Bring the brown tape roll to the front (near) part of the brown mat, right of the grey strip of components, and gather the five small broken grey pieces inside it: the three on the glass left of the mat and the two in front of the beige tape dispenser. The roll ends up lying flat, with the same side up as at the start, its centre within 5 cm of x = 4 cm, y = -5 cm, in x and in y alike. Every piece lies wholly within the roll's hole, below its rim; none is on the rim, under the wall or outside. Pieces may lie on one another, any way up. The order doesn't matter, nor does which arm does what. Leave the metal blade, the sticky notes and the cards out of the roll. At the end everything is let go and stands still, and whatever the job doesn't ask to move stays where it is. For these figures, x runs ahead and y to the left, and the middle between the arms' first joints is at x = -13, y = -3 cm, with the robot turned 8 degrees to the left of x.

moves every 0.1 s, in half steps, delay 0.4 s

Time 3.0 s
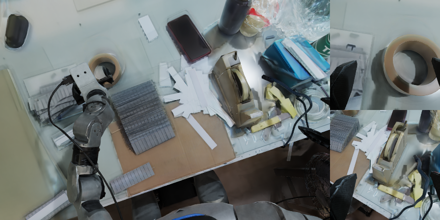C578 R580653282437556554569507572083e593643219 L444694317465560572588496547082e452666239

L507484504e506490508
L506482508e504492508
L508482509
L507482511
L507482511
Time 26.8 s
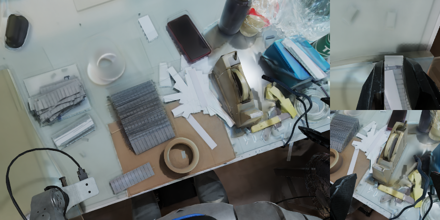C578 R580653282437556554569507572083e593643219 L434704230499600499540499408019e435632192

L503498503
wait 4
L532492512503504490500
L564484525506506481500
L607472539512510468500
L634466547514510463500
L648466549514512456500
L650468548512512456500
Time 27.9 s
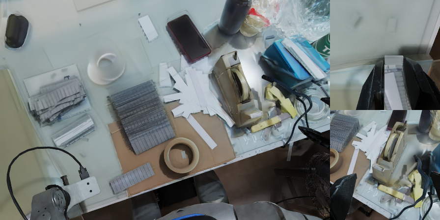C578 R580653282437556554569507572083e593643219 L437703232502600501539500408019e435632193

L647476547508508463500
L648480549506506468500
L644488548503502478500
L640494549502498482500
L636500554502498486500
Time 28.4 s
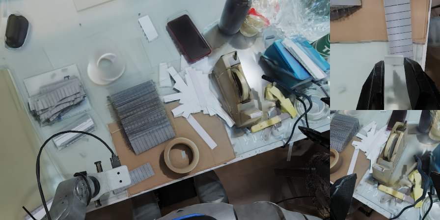C578 R580653282437556554569507572083e593643219 L467696244531594510530501405019e433635204

L633504557502496486500
L602526549503496490500
L568550538502494494500
L531564527503494499500
L514566523506496500500
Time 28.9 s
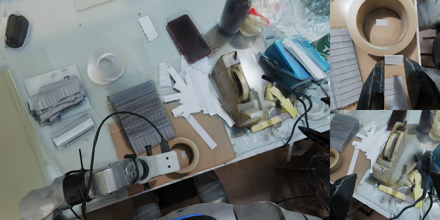C578 R580653282437556554569507572083e593643219 L501695254548587510522499403019e440643233

L503542516508498502500
L503518509506502500500
L504500508
L502498507
L500498506
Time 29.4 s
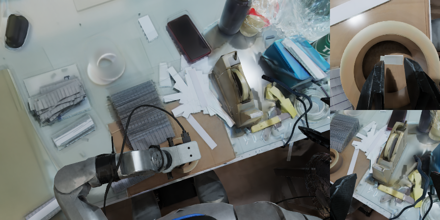C578 R580653282437556554569507572083e593643219 L513706259551586511526497404019e450653243

L501498504
L501498504
hold
hold
hold
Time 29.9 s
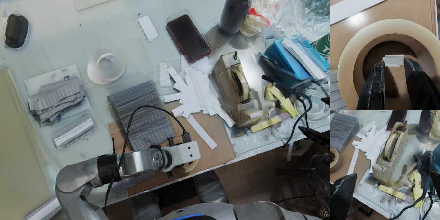C578 R580653282437556554569507572083e593643219 L513708260551585512525498403019e451654243

hold
L500498500502500501514
L500500500502500501514
L501470498500500500510
L500438500
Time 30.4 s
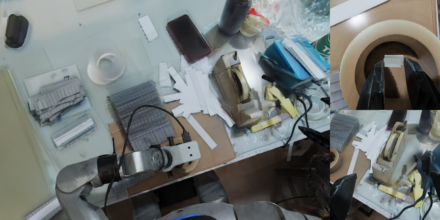C578 R580653282437556554569507572083e593643219 L513708260551585512525499403019e450653243

L473418504498488499500
L448416511497476497500
L407448523497460497500
L387476531497452495500
L371500534497446495500
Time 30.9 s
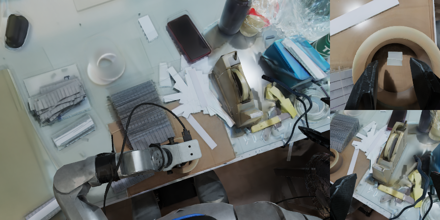C578 R580653282437556554569507572083e593643219 L512700262550585515526502404032e448649241

L371504536502446494500
L367510535505444497500
L364514532505442497500
L360522523505440497500
L359526516505440497500
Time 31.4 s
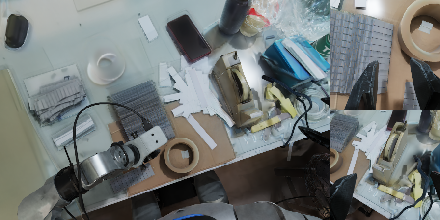C578 R580653282437556554569507572083e593643219 L489694267544585529557499418032e437643229

L358532509507438498500
L360534506507438498500
L382530502506448500500
L403522501504458501500
L443510501504476501500
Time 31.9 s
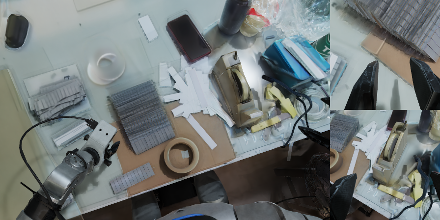C578 R580653282437556554569507572083e593643219 L459700270528584546587498450032e431642212

L473506498501488498500
L488502498
L492504498
L495502496
L497502497
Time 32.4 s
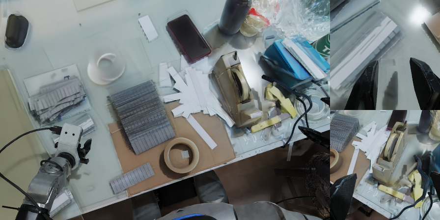C578 R580653282437556554569507572083e593643219 L440705271513583555597500477032e431643206

L497502497
L497502497
hold
hold
hold
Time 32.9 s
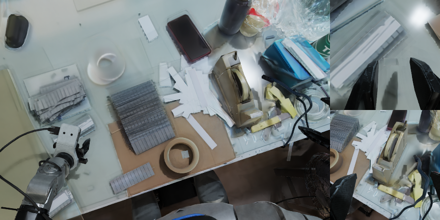C578 R580653282437556554569507572083e593643219 L439705271512583555598499479032e431643206

hold
L499510502500500500467
L499520504500500500467
L499530504501500503481
L499534502
L499530496
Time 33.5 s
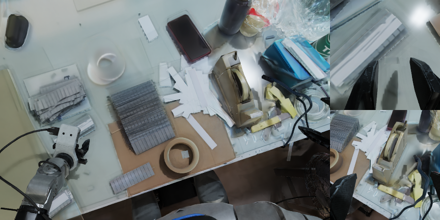C578 R580653282437556554569507572083e593643219 L438705270512583555598499480026e431643205

L501524492
L502514492
L500510494
L504510487
L508510482
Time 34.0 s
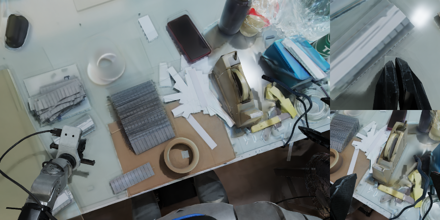C578 R580653282437556554569507572083e593643219 L438711270512582556598499481000e431646206

L512510476
L516510476
L512510481
L511510487
L506498494
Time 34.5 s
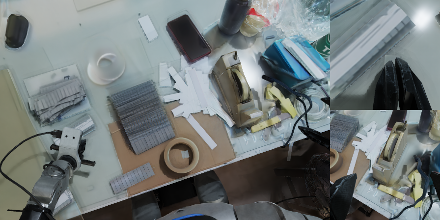C578 R580653282437556554569507572083e593643219 L438711270511581557598500481000e431646205

L504484499494502498500
L504470499494502498533
L504458501498500499533
L505472497498500499524
L507488498499502497505
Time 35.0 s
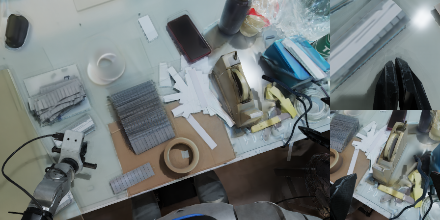C578 R580653282437556554569507572083e593643219 L439710268510582556598501481000e431644204

L504498499
hold
hold
hold
L499512504
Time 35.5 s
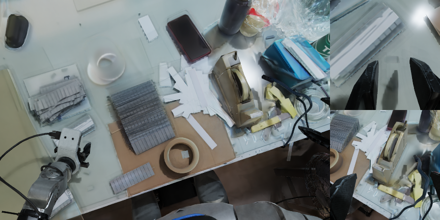C578 R580653282437556554569507572083e593643219 L440705268511583555598499480032e431642204

L498526508501498503500
L498536506
L498538499
L498530493
L499524489
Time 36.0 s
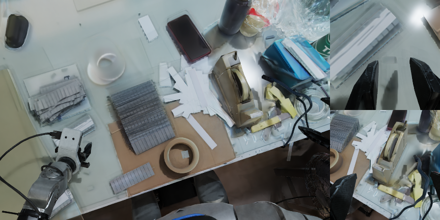C578 R580653282437556554569507572083e593643219 L440706268512582555598499480032e431642204

L501516490500502500483
L501510492498502499483
L501510492496502501490
L501510490
L501496496
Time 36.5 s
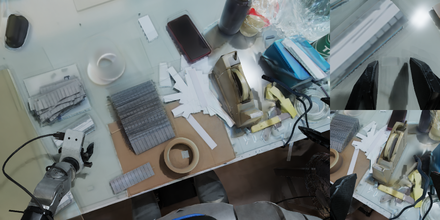C578 R580653282437556554569507572083e593643219 L440711269511582556598499481029e431645205

L499482502
L499464502496500501506
L501452503
L504464499
L506484500
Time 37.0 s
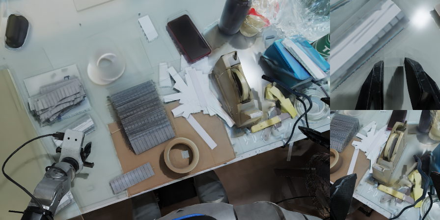C578 R580653282437556554569507572083e593643219 L439711269511582556598500481020e431645205

L506496500
L503496503
L503496503
L503496503
L503498503
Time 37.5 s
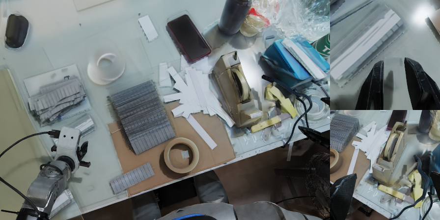C578 R580653282437556554569507572083e593643219 L439705268510583554598501481020e431642204

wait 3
L530490503500514500500
L561482505500528500500
L605472506498548499500
L628468507497558501500
L640468501496566505500
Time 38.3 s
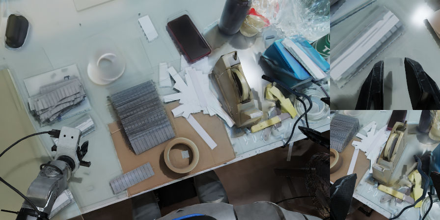C578 R580653282437556554569507572083e593643219 L440704269511583555598500480020e431642205

L639472492496566505500
L638482481494566506500
L638488475494564504500
L640496463494562504500
L636504455494558504500
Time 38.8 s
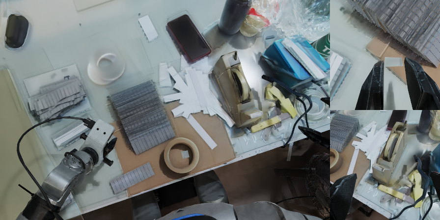C578 R580653282437556554569507572083e593643219 L465697272532583547584499445020e432642213

L632512450496558505500
L625518452496558505500
L589540465498540506500
L556560482500522506500
L519570500503506505500
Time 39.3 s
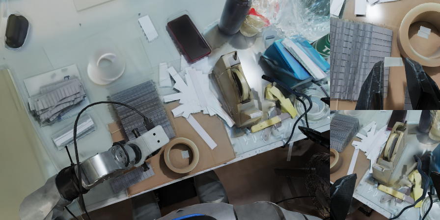C578 R580653282437556554569507572083e593643219 L500693265549584523543499410020e440646233

L509570505
L500546506
L503522503
L502506501
L503504499
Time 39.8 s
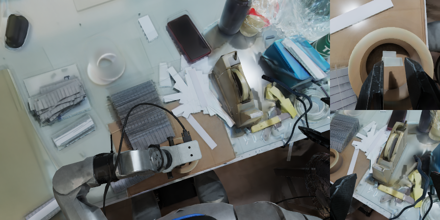C578 R580653282437556554569507572083e593643219 L513704260551585512526498404020e450652243

L503502499
L503502499
hold
hold
hold
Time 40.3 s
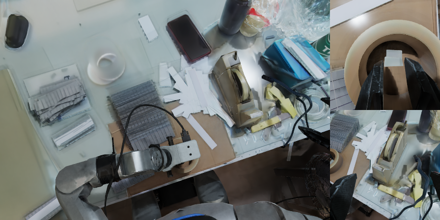C578 R580653282437556554569507572083e593643219 L513707261550585513526499403020e450654243

hold
R484528503499504497460 L501500498500500500514
R468556509499508497460 L500502500500500500508
R445596508497514497460 L500474500
R432620508496516494476 L500444500
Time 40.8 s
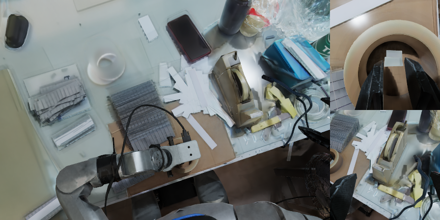C578 R580653282437556554569507572083e593643218 L513707261550585513526499403020e450654243

R430638501492522491488 L480412498499494497505
R434644496491526489500 L458400493497486497505
R441646487488536486500 L417428490497472495518
R449646482487542483500 L394458483498464493515
R461624479488538484500e453552470 L375480485500458494522
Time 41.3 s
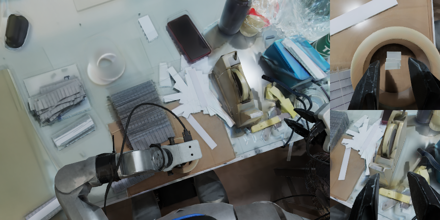C578 R573669284445557561577506563029e591653214 L513701261550585514525501403029e449651242

R469600480490530486500e460536473 L378482486502458492515
R479554487494514492500 L380480493506460494522
R483522495 L377480496510460495515
R488502498 L401482500509468497515
R489498501 L422484502509476499508
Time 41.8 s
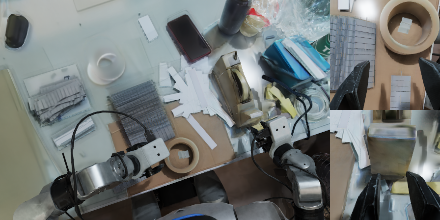C578 R563699281470566569593503538027e581669208 L491691259547584525550498413056e436642225

R489498501 L462488507505488497505
R490498499 L477494507503492499500
R492498499 L492500504
R494498500 L493500502
L491502501
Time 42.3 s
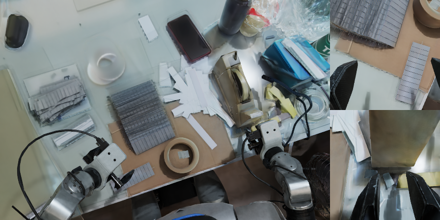C578 R562704280475568569594501533027e579671206 L469688257542582539570499428081e432635201

L491502501
L491502501
L496500501
hold
hold
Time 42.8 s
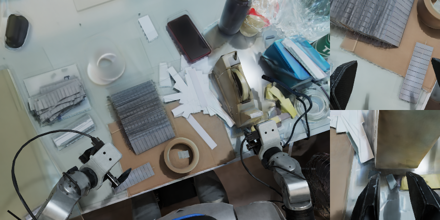C578 R561704280474568569594501534027e579671206 L468687257542581541570499429081e432634199

hold
R501512498500500500474
R503522497500500500474
R503532499500500500487
R503534499
R502530494
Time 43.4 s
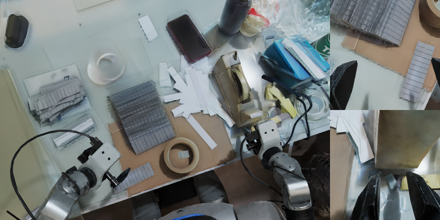C578 R561704280474568569594501534014e579671206 L468688257541581541571499430081e432634199

R504526489
R503516490
R503514490
R505514483494500500500
R508514475494502500500
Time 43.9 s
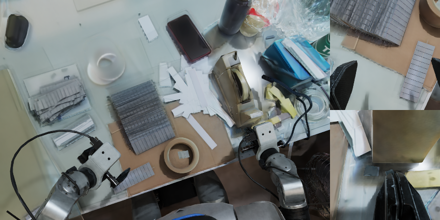C578 R561709280475567570594500534000e578671205 L467688257541582541571499430081e432634199

R508514469494502500500
R508514467494502500500
R507514466492500499500
R507512466492500499500e503478478
R506514475492500499500
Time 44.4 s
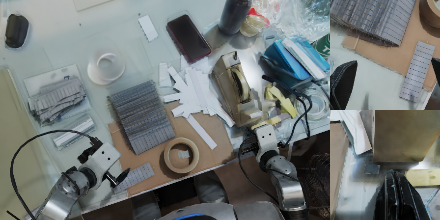C578 R562709279474565571594500534000e577670202 L467687257541582541571499430081e432634199

R504514480492502499500
R501500490491502501500
R499488496491502501500
R502472494482502496525
R503458497475502492525
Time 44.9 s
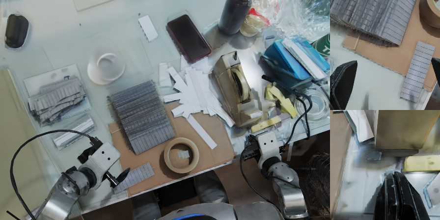C578 R562709275474565571594498535000e577667199 L467687257541581541571499430081e432634199

R502468494479500493519
R504490489486500498500e518488516
R506502489494502500500e509486499
hold
hold
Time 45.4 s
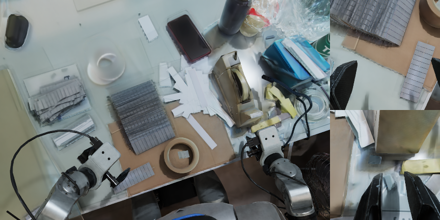C578 R562704275477572565594499535024e580667203 L467687257541581541571499430081e432634199

hold
hold
hold
hold
hold
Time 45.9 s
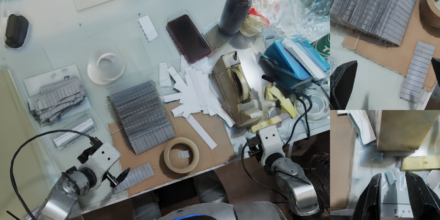C578 R563704274477575562594500534025e582666205 L467687257541581541571499430081e432634199

hold
R500506500500486500500
R496512499500472500500
R496520499501472498500
R496524499502478501500
R496526499502488501500
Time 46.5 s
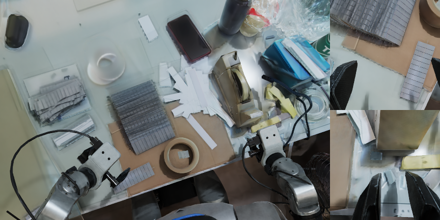C578 R563704274477575562594501535025e582665205 L467687257541581541571499430081e432634199

R498528499500494500500
R500526494
R502524488
R501514490500500500482
R499512491498500499482
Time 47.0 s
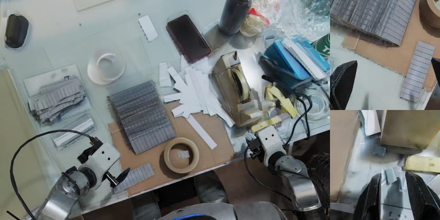C578 R563708273468575558588500548025e584662205 L467687257541581541571499430081e432634199

R501510490494500498490
R501512490e504494501
R499498496494500500500
R498484499
R498464499
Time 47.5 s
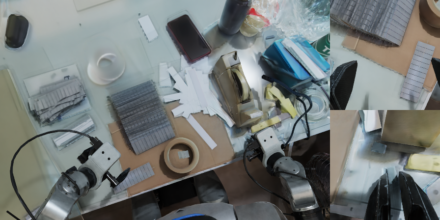C578 R563710274467573560587499549010e584662204 L467687257541581541571499430081e432634199

R497448503
R496458505
R499478504
R499490504
R499494504
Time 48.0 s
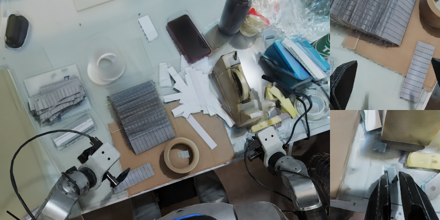C578 R563706273468576557587501549010e585661205 L467687257541581541571499430081e432634199

R497494503
R499494504
R499496504
hold
hold
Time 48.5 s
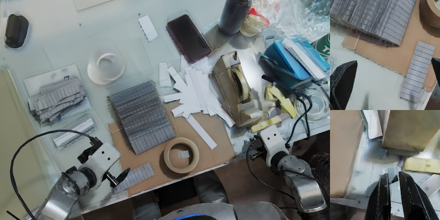C578 R563704273467576557587501549010e586660205 L467687257541581541571499430081e432634199

hold
R470488495501480498500
R442476486499458497500
R412466478497438497500
R402466471494430498500
R397468469492428498500
R396474465492428498500e520462597
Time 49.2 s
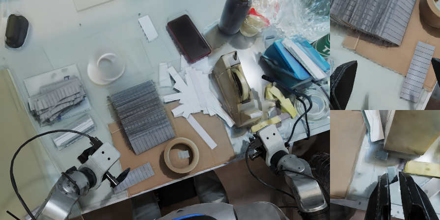C578 R559701273463575554582499558010e587658209 L467687257541581541571499430081e432634199

R386482462492438498500e507470618
R377490457492448499500
R389500458490466499500
R419520451483478495500
R437530453482484492500
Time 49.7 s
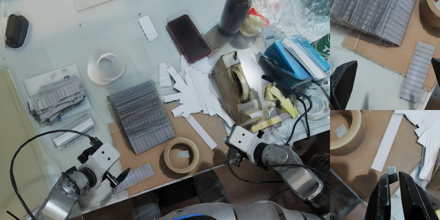C578 R539694269445578530545497589010e591652224 L467687257541581541571499430081e432634199

R440530458483484493500
R446550466486486491500
R454570473488488490500
R475582486494494492500
R492580504502498492500
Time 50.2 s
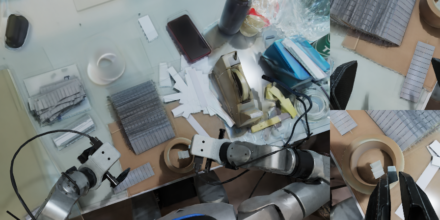C578 R514691263437577515518496598010e584655249 L467687257541581541571499430081e432634199

R502552507
R496522507
R495504503
R496500501
R496500501
